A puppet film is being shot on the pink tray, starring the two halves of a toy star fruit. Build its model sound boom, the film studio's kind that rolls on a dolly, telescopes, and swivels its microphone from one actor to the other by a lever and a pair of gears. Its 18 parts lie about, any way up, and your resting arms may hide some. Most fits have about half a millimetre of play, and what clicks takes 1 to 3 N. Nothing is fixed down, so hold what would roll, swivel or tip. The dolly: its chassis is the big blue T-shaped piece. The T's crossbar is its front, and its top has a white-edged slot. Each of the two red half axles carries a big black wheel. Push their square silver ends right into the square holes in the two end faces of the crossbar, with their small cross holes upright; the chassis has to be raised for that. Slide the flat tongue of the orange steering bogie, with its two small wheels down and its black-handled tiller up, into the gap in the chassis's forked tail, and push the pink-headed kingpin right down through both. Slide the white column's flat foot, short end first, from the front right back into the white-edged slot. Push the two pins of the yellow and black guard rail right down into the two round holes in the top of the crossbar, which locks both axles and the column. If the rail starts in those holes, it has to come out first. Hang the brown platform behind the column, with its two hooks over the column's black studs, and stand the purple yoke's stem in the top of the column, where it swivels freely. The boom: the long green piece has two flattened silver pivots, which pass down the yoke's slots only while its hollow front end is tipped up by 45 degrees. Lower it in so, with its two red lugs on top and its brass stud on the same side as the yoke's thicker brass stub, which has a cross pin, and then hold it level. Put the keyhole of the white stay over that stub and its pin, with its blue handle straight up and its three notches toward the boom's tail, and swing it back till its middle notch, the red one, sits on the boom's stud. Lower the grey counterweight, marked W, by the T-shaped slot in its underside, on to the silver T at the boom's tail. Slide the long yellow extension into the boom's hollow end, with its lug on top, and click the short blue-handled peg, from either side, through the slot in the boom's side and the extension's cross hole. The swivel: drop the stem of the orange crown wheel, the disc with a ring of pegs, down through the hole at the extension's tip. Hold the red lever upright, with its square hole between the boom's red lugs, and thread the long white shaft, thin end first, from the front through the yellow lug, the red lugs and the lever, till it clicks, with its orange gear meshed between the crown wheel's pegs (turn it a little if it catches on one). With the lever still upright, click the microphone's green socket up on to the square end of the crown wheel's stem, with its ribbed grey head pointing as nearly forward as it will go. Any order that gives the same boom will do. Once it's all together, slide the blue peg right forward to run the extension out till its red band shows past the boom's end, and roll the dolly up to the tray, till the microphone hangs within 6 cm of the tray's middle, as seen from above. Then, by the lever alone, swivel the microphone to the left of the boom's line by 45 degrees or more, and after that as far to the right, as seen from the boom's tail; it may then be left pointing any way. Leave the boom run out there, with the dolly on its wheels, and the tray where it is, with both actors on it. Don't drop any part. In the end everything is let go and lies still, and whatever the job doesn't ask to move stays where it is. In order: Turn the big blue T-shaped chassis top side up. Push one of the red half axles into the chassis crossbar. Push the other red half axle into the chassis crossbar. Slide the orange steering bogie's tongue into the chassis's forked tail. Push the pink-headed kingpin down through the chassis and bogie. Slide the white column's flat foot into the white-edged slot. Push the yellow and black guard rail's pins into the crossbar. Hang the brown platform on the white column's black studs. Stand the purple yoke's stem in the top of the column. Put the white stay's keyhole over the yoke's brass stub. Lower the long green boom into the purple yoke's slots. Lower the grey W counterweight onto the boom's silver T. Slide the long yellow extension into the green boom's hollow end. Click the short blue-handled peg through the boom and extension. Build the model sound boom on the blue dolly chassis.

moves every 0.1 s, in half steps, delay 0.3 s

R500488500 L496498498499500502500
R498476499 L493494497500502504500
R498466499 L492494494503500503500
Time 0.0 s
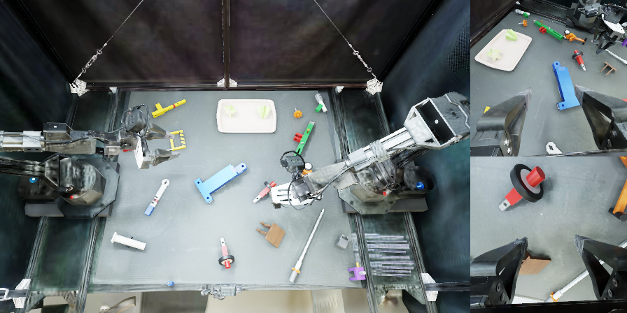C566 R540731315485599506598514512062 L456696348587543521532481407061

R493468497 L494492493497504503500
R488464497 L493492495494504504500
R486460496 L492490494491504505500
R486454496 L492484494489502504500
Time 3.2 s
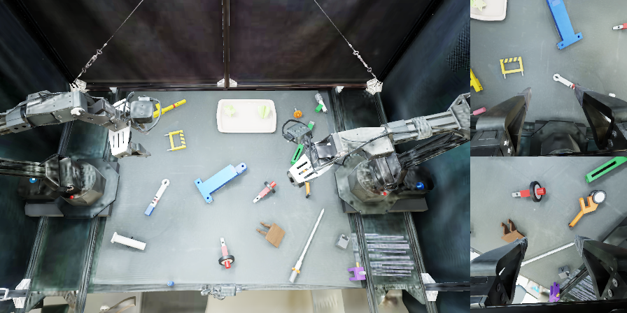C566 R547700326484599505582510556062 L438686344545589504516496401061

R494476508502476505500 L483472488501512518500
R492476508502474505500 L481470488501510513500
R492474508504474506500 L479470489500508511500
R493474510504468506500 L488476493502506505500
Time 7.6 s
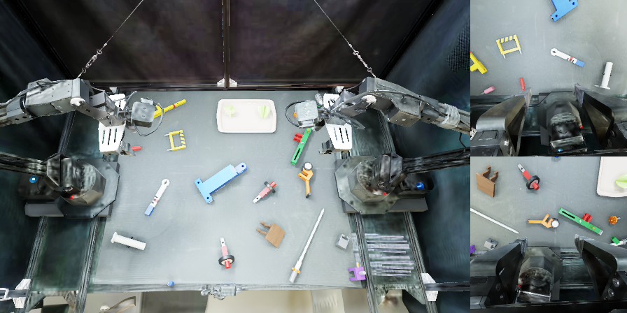C566 R554677343478597500497500600062 L431678341522597501505500400061

hold
R490508498
R482516497501498498500
R476520496501496498500
R475524493500494496500
R475524493500494496500
R475524493500494496500
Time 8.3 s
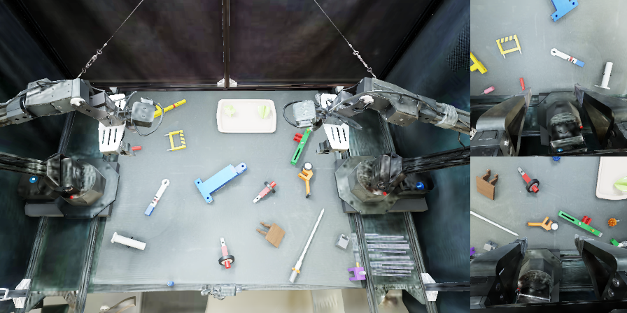C566 R553677343477597500497499600062 L431678341522597501505500400061

R474522495501494498500
R476520496501494498500
R476520494501494498500
R476520494502492496500
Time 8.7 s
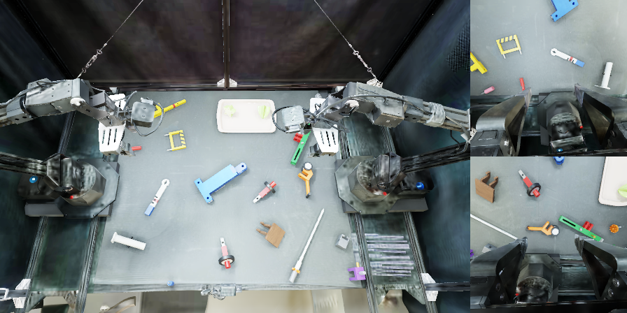C566 R547682343479598499495500600062 L431678341522597501505500400061

R474518495503490499500
R472518494503490499500
R472518494501492498500
R473518493502492496500
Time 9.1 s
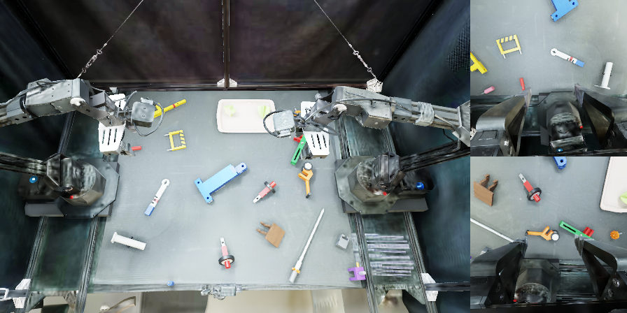C566 R543685342480598499492500600062 L431678341522597501505500400061

R473518493501492498500
R475516493503492499500
R476516494501492498500
R475516493501490498500
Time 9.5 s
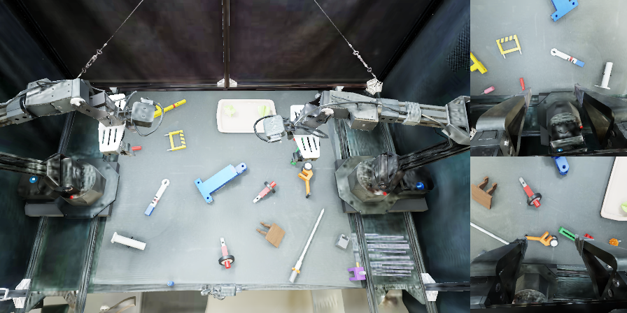C566 R538689342482598498488499599062 L431678341522597501505500400061

R475516493501490498500
R473516493501492498500
R473518493501492498500
R473518493503492499500
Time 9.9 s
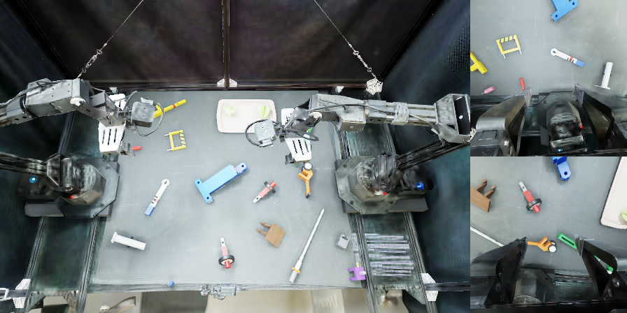C566 R533692342483599498484499599062 L431678341522597501505500400061

R473516493503490499500
R475514493503492499500
R476514494501492498500
R475514493501492498500
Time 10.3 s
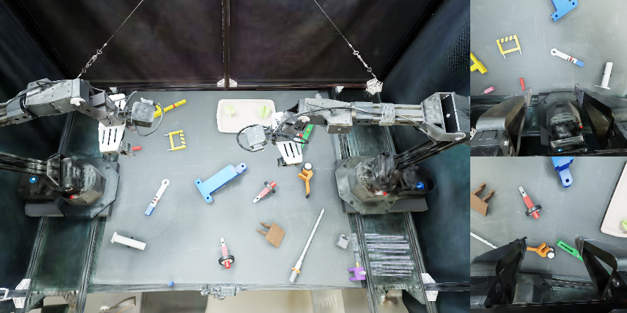C566 R529696341485599498480499598062 L431678341522597501505500400061

R475514493500492500500
R474516491500490500500
R473514493501490498500
R473514493501492498500
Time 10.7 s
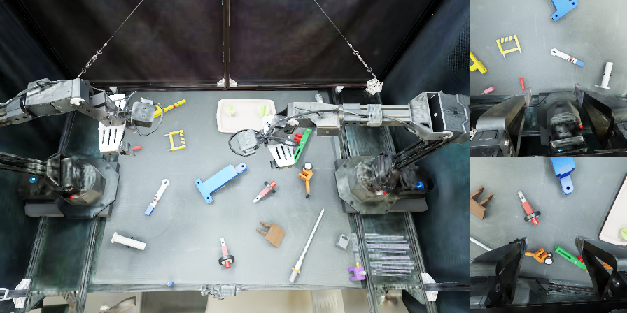C566 R524699341487599498476499597062 L431678341522597501505500400061

R473514493503492499500
R478512490502492501500
R477512492502492501500
R475512493500492500500
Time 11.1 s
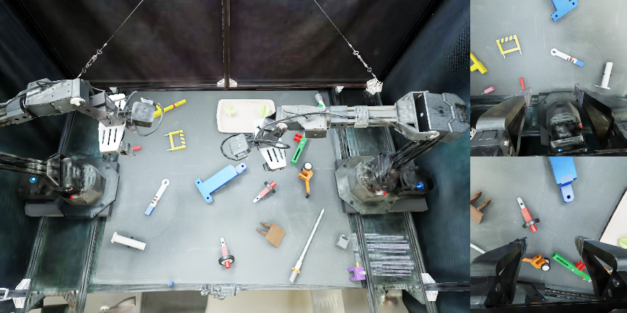C566 R519703340488599497472499596062 L431678341522597501505500400061

R473512493501490498500
R473514493501490498500
R474514491501492498500
R474512491502492501500
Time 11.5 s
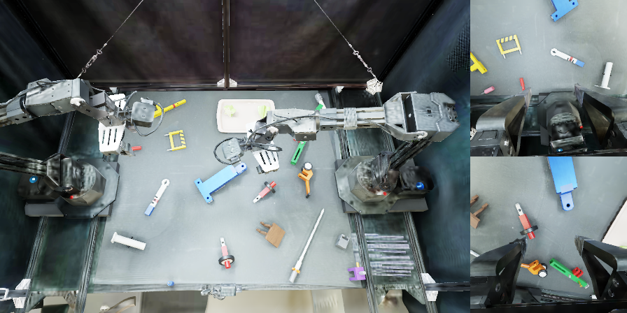C566 R515706340489599497469499595062 L431678341522597501505500400061

R474512491502490501500
R477510492502492501500
R477508492501492498500
R475510492501492498500
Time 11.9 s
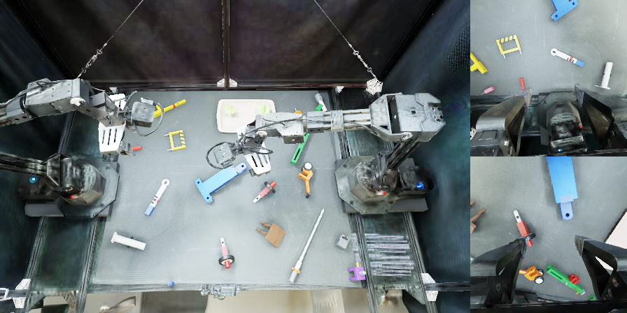C566 R510710339491600497465499594062 L431678341522597501505500400061

R474510491501490498500
R475510492503492499500
R475510492502492501500
R474510491502490501500
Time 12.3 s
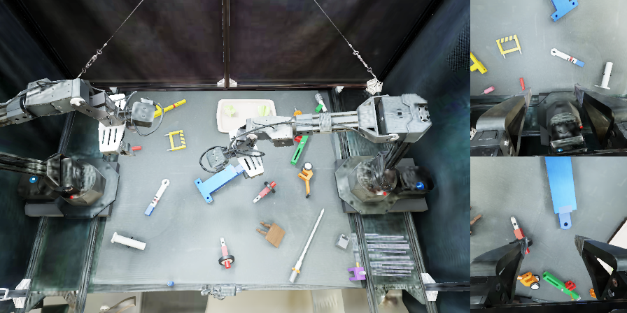C566 R505713339493600497461500592062 L431678341522597501505500400061

R473508493500490500500
R477506492500492500500
R477506492500492500500
R476506490503492499500
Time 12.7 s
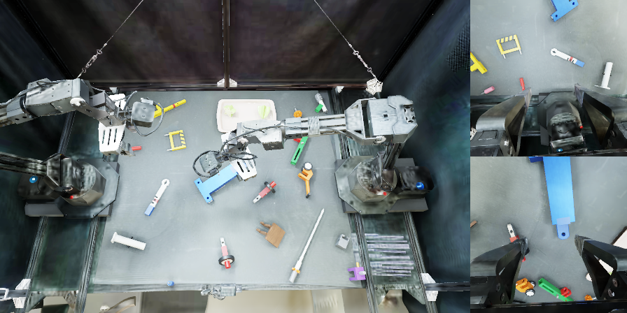C566 R501717338494600498457500590062 L431678341522597501505500400061

R474508489503492499500
R474506489503492499500
R477504492500492500500
R479502493500492500500
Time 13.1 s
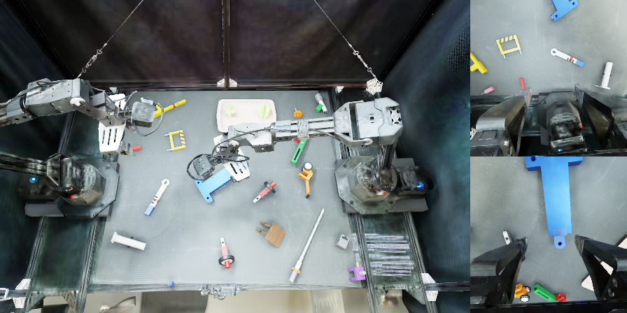C566 R496720338495600498454500589062 L431678341522597501505500400061

R480500491500492500500
R482500492500494500500
R484498491502494501500
R486494492501494503500
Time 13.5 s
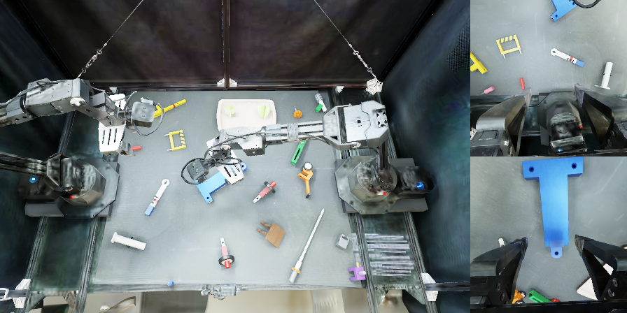C566 R492723338497600498451500587062 L431678341522597501505500400061

R489494491
R491494492
R491494492
R492494492
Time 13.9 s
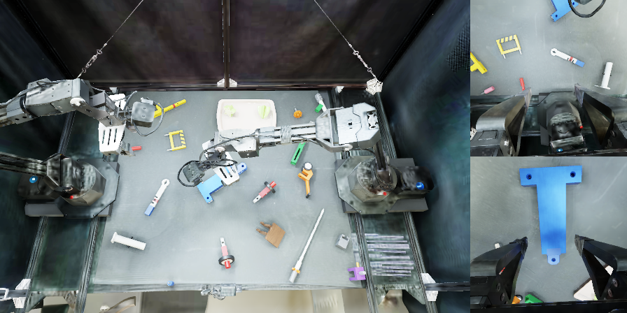C566 R489726337498600498449501586062 L431678341522597501505500400061

R492492494
R490490493
R492492492501496503500
R492492492
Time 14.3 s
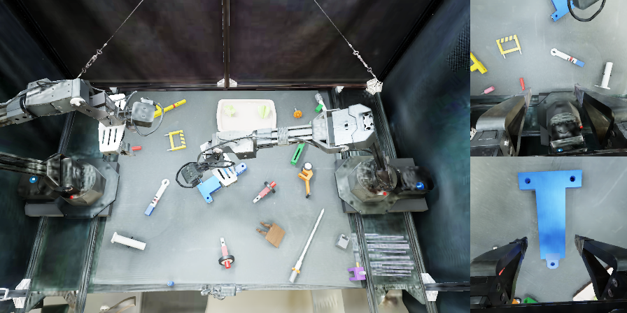C566 R488727337498600498449501586062 L431678341522597501505500400061

R492492492
R491490492
R491492492
R490490493
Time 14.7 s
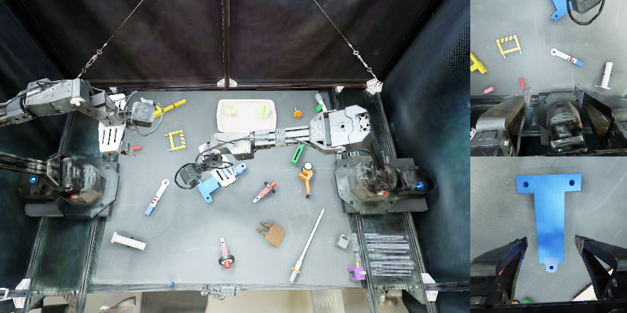C566 R487729337498600498448501586062 L431678341522597501505500400061

R492492492499496502500
R492490492
R497486492
R499486493
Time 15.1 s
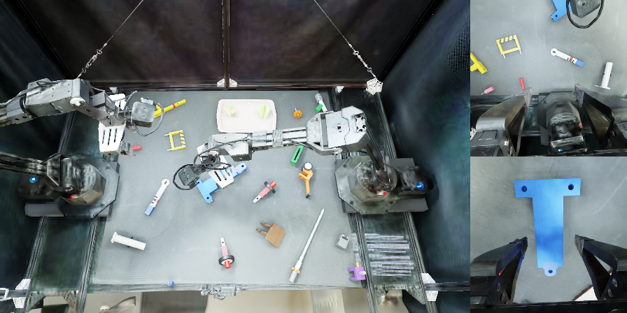C566 R485730337498600498448501585062 L431678341522597501505500400061

R500484496
R501484494
R499484493
R499482493
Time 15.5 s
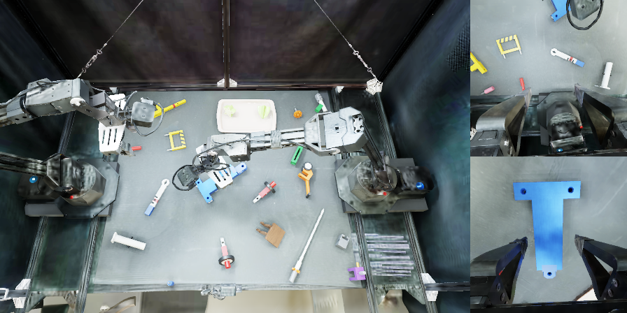C566 R485731337498600498447501585062 L431678341522597501505500400061

R498484495
R498484499
R498486499
R498490499
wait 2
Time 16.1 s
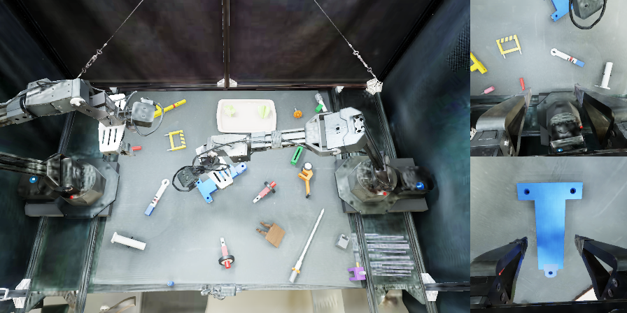C566 R485730336498600498447501585062 L431678341522597501505500400061

hold
R499510502
R500518500
R502526501
R506532502
R509536499502500494500
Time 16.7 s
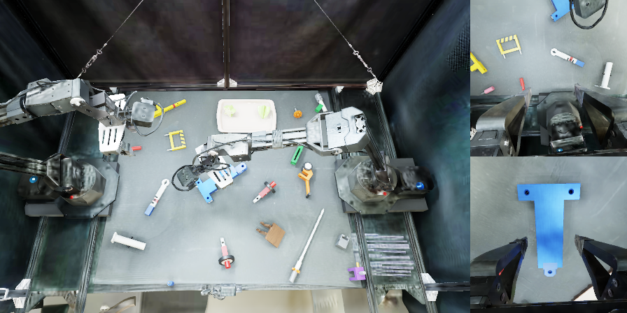C566 R484729336497600498447500585062 L431678341522597501505500400061

R511538500502500494500
R512542498501500494500
R512544498501500492500
R513544501501500492500
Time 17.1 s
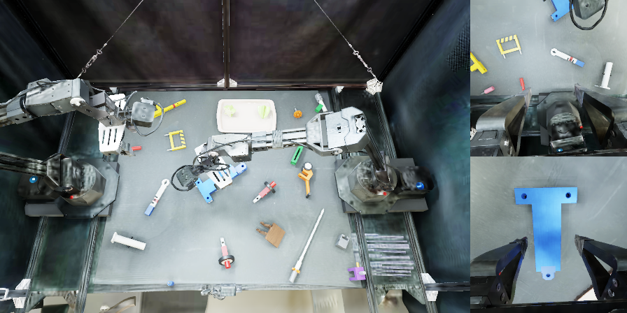C566 R483730336495600498447499584062 L431678341522597501505500400061

R513538501501500492500
R511534500501500494500
R513538501499502493500
R513540499499502493500
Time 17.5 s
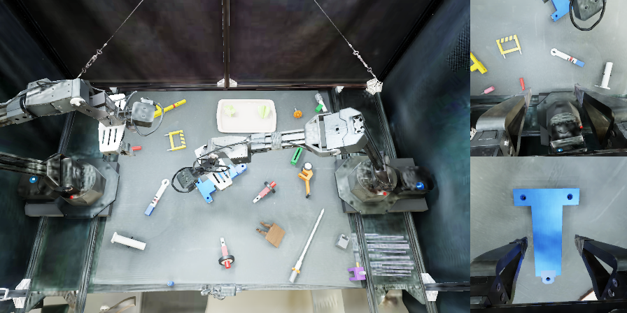C566 R483732336495600499446498584062 L431678341522597501505500400061

R513540499499502493500
R514542502501500492500
R513538501501500494500
R513540501501500494500
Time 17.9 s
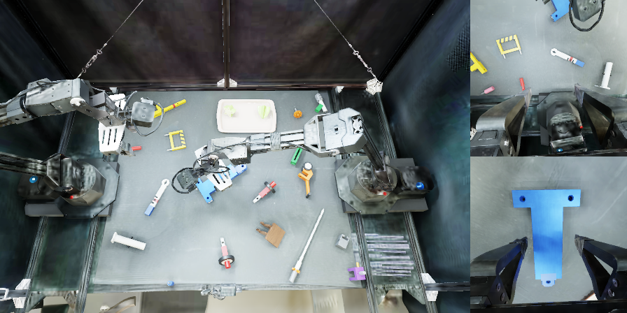C566 R483734336494600499446498584062 L431678341522597501505500400061

R513540501499502493500
R513542499499502491500
R514538502499502491500
R513534501501500494500
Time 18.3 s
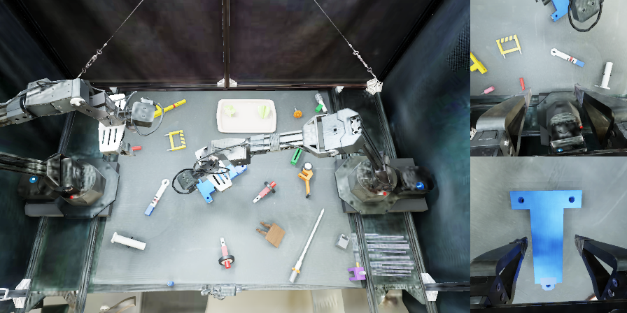C566 R483736336494600499446498584062 L431678341522597501505500400061

R513528501
R513528501501500494500
R513526499501500494500
R513526501501500494500
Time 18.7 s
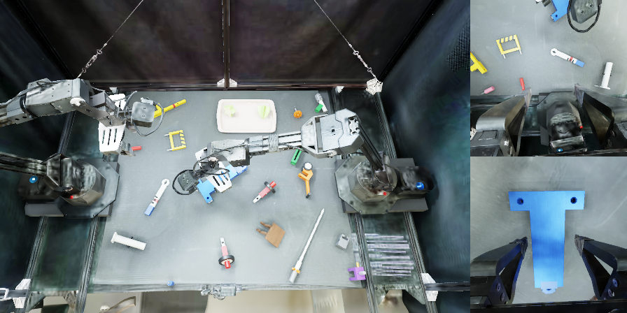C566 R483737336495600499446498584062 L431678341522597501505500400061

R511520500
R506514501
R504506500
R503504499
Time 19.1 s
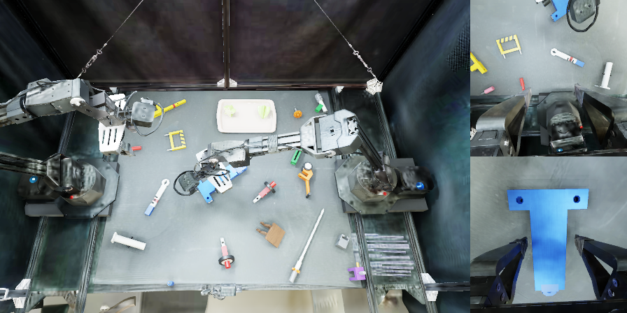C566 R484739336496600499446499584062 L431678341522597501505500400061

hold
hold
hold
hold
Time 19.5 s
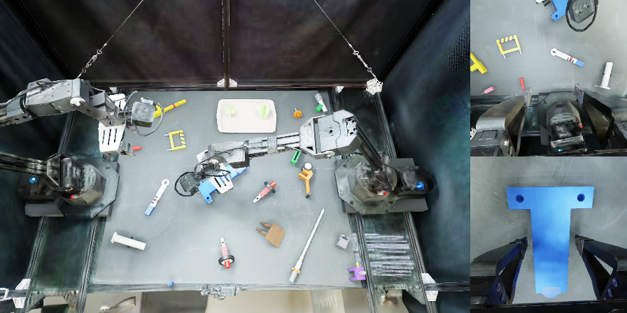C566 R484741336498600499446500584062 L431678341522597501505500400061

R500500500500500500460
R500498500500502500460
R498498499500500500460
R498498499500500500460
R499500502500500500460
R500500500500500500460
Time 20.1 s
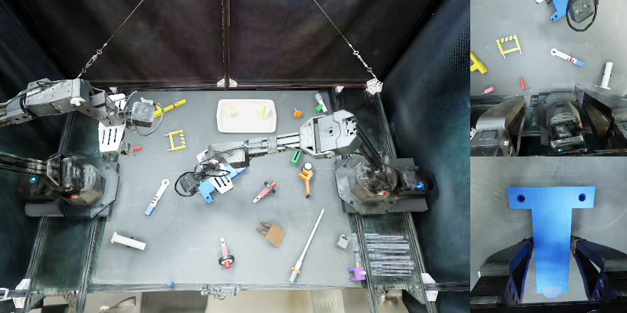C566 R484741336498600499446500584044 L431678341522597501505500400061

R500488500
R500476500
R498466499
R495456502
R490456502
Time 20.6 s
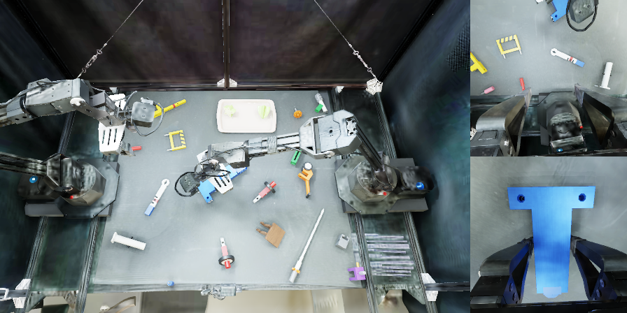C566 R485741336498600499446500584044 L431678341522597501505500400061

R487460501499502506490
R484462502501502509490
R482464501501500509490
R485466500501500509490
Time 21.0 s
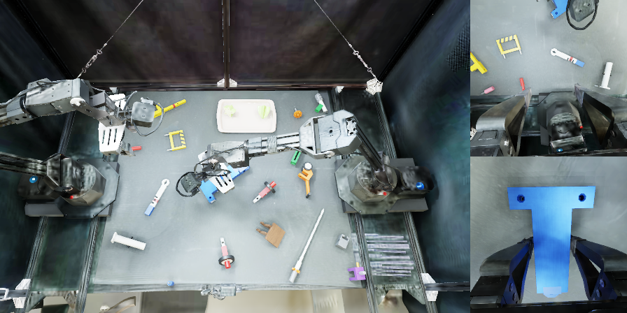C566 R487740336502600499446502584044 L431678341522597501505500400061

R484466502501500509490
R487472501501500509490
R491480501
R496490500
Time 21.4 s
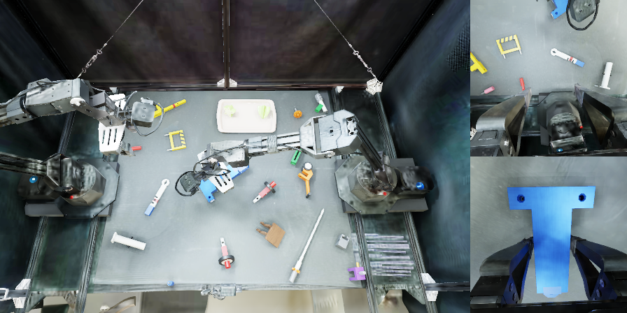C566 R486738336501600499446502584044 L431678341522597501505500400061

hold
hold
hold
R500488500497500501490 L510502498499498497500
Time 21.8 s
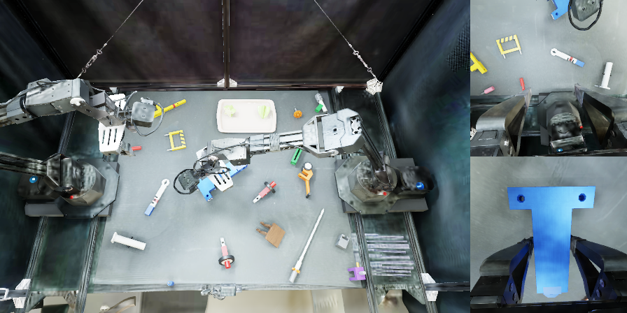C566 R485735336498600499446500584044 L431678341522597501505500400061

R501476498495500502490 L518508495501496494500
R503468497492500503490 L523510492503494493500
R503466497492500503490 L522514490502494494500
R506474502493500501490 L517516492
R506482502485500504490 L518518493504492491500
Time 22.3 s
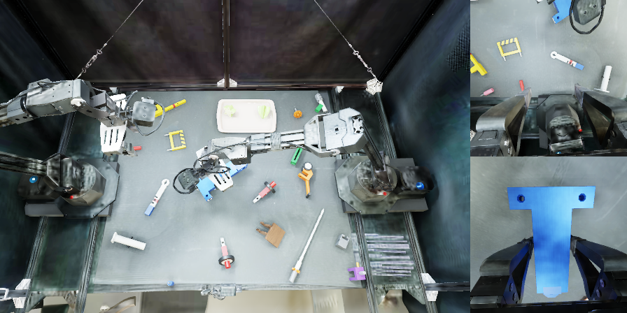C566 R484732335497600497446500584044 L433678341525597502507500400061

R506484502476500509490 L523518492506484485500
R506486502474502510490 L525516491507482479500
R507488503471502511490 L525516491508482477500
R510492498469502511490 L525516491510482478500
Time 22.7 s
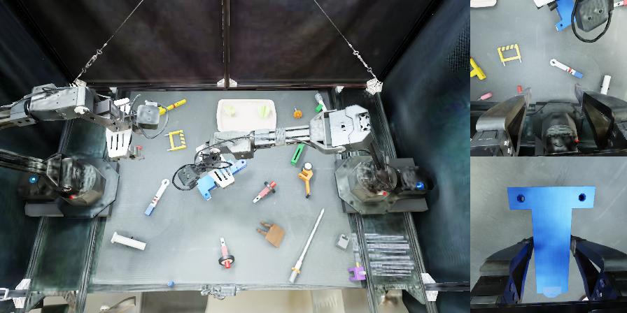C566 R484727334493599491445504583044 L437680339530595505512501401061

R508490497469502511490 L527514492510484478500
R509492495470502509490 L527514492510484478500
R509488495469502511490 L527514494510482478500
R509490495469502511490 L525514493511482479500
